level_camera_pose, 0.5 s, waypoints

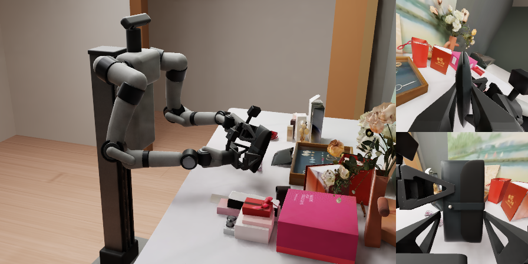R 208 689 1648, 92 2 39, 38 2 -92, 89. L 230 643 1682, 38 1 -92, -86 -36 -36, 24. Base. Camera 818, 0 34 94, 100 0 0
R552672662592502539538502408089 L557661671538501408414464464024 B500500500

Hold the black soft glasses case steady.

R548667659587535536539499408035 L557660671538500408414464464018
